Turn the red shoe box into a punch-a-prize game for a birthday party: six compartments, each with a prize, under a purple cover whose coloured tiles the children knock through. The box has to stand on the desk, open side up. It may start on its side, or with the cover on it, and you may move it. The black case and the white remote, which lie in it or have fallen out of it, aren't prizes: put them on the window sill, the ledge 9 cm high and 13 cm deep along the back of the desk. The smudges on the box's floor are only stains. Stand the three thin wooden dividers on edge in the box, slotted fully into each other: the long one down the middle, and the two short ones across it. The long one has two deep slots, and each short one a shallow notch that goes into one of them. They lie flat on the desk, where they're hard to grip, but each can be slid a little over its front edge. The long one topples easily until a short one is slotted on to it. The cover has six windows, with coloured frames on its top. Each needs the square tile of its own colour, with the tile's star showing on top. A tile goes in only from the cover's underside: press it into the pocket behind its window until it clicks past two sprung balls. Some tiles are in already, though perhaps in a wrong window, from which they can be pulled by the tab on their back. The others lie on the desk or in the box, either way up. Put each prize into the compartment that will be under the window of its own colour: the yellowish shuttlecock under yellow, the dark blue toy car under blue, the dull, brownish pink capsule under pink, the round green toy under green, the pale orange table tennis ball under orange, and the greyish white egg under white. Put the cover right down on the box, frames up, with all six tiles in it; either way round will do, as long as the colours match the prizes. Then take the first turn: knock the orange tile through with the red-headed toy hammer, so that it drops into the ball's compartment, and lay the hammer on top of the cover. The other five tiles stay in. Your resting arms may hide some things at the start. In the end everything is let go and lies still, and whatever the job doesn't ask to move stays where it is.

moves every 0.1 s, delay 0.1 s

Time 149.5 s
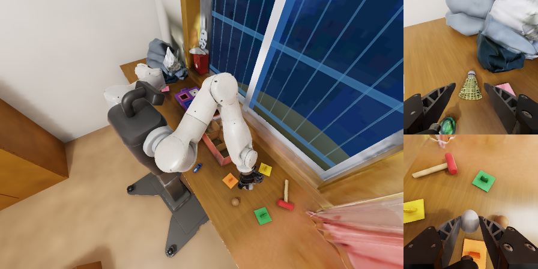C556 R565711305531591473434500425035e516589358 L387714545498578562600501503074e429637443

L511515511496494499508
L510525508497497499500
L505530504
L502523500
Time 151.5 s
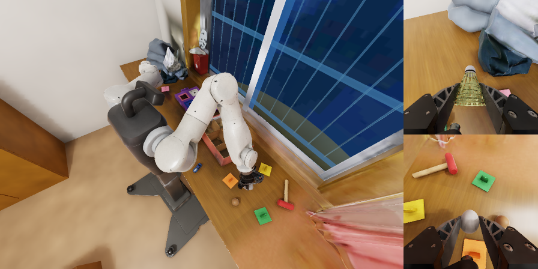C556 R565711305531591473434500425035e516589358 L390714548495581559600500509042e426632444

L499498500500498499490e499497501
L497492501501494497490e500489502
L496483502503488493490e501477503
L496479499504483490490e501467503
L501479494503480487490e500458502
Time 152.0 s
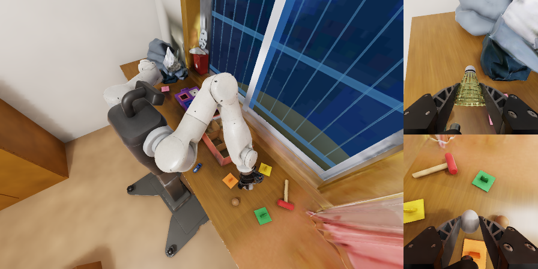C556 R565711305531591473434500425035e516589358 L389710548492579560598494521042e426627445

L511483487501478484490e497452500
L525486479498478482490e494447497
L542488472494481480490e491446493
L558486467491485479490e487447490
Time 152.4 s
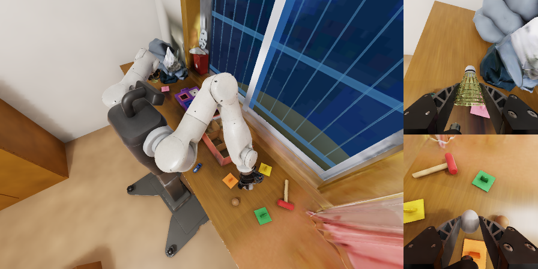C556 R565711305531591473434500425035e516589358 L395704542491582557583475549042e425608444

L569482464489489480490e484449487
L575477462489493481490e483454484
L573472462490497483490e483460484
L563472465491500487490e484468485
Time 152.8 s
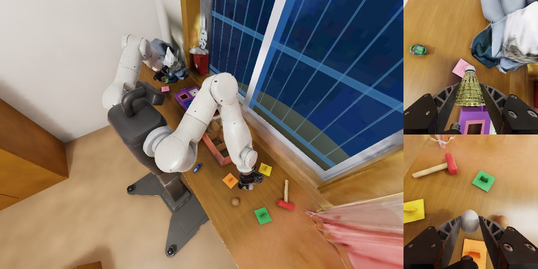C556 R565711305531591473434500425035e516589358 L426694525509590542566463566042e418587438

L548476472494502491490e487477488
L529484482497501494490e492486492
L511494492498501498490e496495497
L503499498
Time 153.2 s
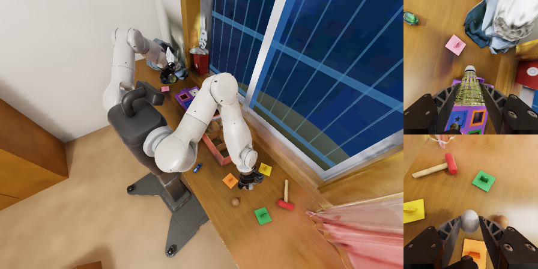C556 R565711305531591473434500425035e516589358 L439688517517592536564461567042e415580435

hold
hold
hold
L507498499500501500490e502499499
L527495495500506502490e511499497
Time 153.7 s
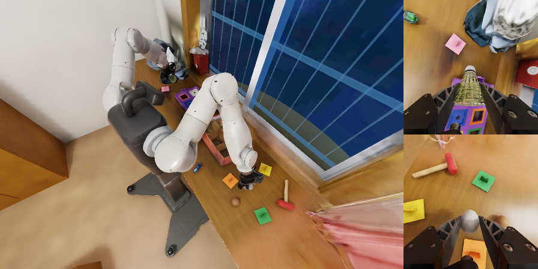C556 R565711305531591473434500425035e516589358 L440688517518592536564462567041e415580434

L554490488501513505490e523498494
L579487477501519507490e534498490
L596488463500523509490e542501487
L607491446500526511490e548504483
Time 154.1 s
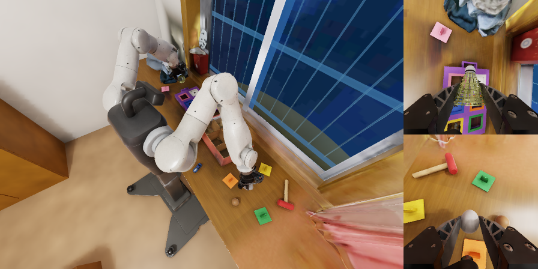C556 R565711305531591473434500425035e516589358 L464684510517593532579468552041e425580431

L611495429500528511490e551507478
L608501411499529511490e551510474
L598505398499529511490e549513471
L584508389498527510490e545515469
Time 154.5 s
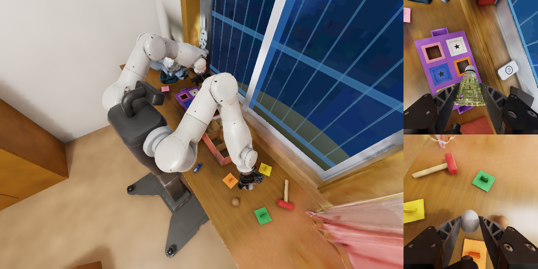C556 R565711305531591473434500425035e516589358 L512683472511596524598486511041e447583420

L567509389498524509490e539516469
L551509395498522508490e533516470
L535508409497518506490e525515474
L522505431497512505490e518511480
